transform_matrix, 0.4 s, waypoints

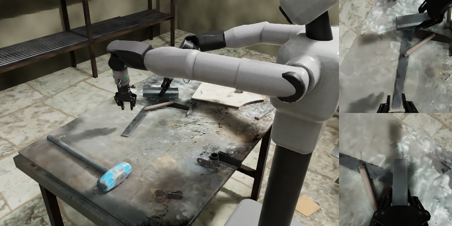R 657 -57 46, 39 28 -88, 58 -81 -1, 34. L 631 208 101, 11 -22 -97, -89 -45 0, 29. Camera -186 1027 796, 50 -68 -54, -81 -59 0
right matrix: 0.715 0.580 0.391 0.657 0.505 -0.815 0.285 -0.057 0.484 -0.006 -0.875 0.046; gripper: 0.034
left matrix: 0.438 -0.892 0.111 0.631 -0.864 -0.451 -0.222 0.208 0.249 0.001 -0.969 0.101; gripper: 0.029

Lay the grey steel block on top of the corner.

right matrix: 0.651 0.670 0.358 0.662 0.589 -0.743 0.319 -0.026 0.479 0.003 -0.878 0.039; gripper: 0.000
left matrix: 0.437 -0.892 0.111 0.631 -0.864 -0.451 -0.222 0.208 0.248 0.001 -0.969 0.101; gripper: 0.030
